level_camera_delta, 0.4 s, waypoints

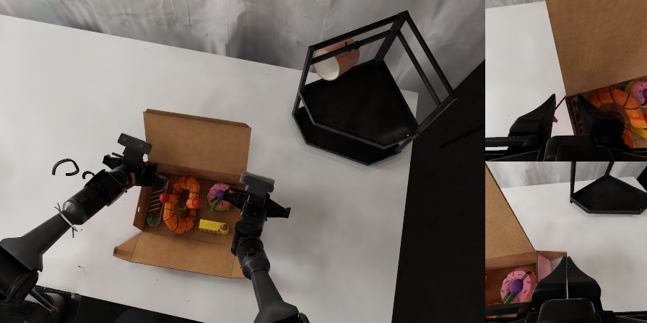R 46 1186 266, 18 74 64, 96 0 -28, 2. L -246 1173 329, 21 86 47, 91 0 -41, 40. Camera 1272, 0 96 28, 100 0 0

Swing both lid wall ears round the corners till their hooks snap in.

R500500500500500500498 L492500495499471500484
